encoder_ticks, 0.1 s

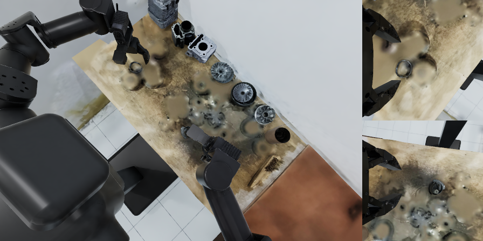R joints -55 -58 76 -131 22 57 83, 348 -206 128, -1 1 -100, 98 22 0, 70. L joints -29 61 -32 -84 -26 -41 -82, 388 376 86, -4 -8 -100, -63 78 -4, 103. Camera 242 -123 912, 13 13 -98, 74 -67 1
1425,1384,2914,558,2301,2698,2995,70,1715,2743,1680,1088,1752,1579,1112,103

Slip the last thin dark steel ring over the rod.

1458,1251,2852,571,2219,2565,2937,70,1713,2751,1672,1134,1655,1515,1184,103
